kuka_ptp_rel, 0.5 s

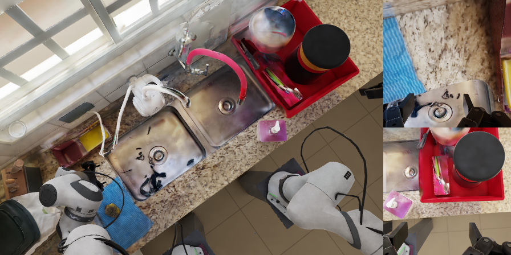R joints 9 -67 -41 -130 -34 88 -18, 201 -590 462, 26 -2 -97, -9 -100 0, 88. L joints 8 14 3 -133 -21 147 -48, 523 361 90, 7 -16 -98, 97 -23 11, 74. Camera 318 16 1214, 13 -9 -99, -58 -82 0

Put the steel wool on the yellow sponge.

R: GRIP(88.2)
L: PTP_REL {A1 -1.53, A2 -5.67, A3 1.75, A4 -8.98, A5 11.43, A6 2.18, A7 3.36}
L: GRIP(74.0)
